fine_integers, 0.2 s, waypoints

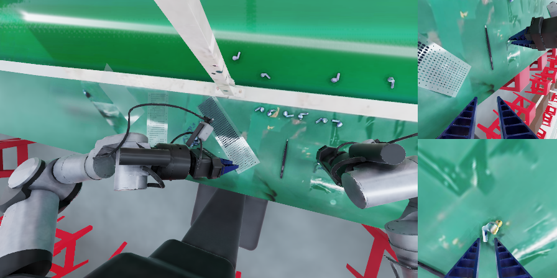R 313 -306 18, -1 1 -100, -66 -75 0, 21. L 264 -34 141, 9 -72 -68, -10 -69 72, 29. Camera 365 -74 686, -8 23 -97, 21 -95 -24
31339,-30650,1814,-29383,10996,111,2104,26441,-3420,14131,23285,-754,1601,2881

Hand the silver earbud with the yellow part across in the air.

31173,-30653,1353,-29408,11005,117,2162,26386,-3461,14149,23393,-761,1650,2819
